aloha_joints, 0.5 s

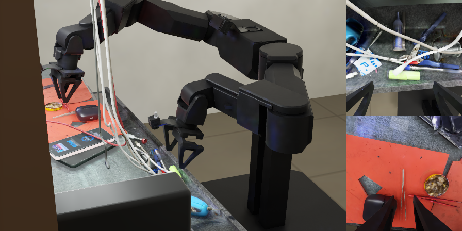R joints -107 5 106 -63 -112 -37 75, 695 -3 71, 19 2 -98, 29 -96 4, 30. L joints 88 -64 -89 139 98 76 -63, 445 273 -22, 29 -3 -96, 3 -100 4, 94. Torso joints 220. Base. Camera 849 1440 649, -29 -86 -41, -95 32 0
[1.528, -1.119, -1.561, 2.419, 1.713, 1.328, -1.106, 0.94, -1.865, 0.095, 1.847, -1.102, -1.961, -0.653, 1.309, 0.30, 0.220, 0.000, 0.000, 0.000]

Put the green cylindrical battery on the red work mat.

[1.506, -1.109, -1.556, 2.419, 1.784, 1.355, -1.051, 0.93, -1.864, 0.083, 1.884, -1.081, -1.994, -0.634, 1.283, 0.29, 0.220, 0.000, 0.000, 0.000]
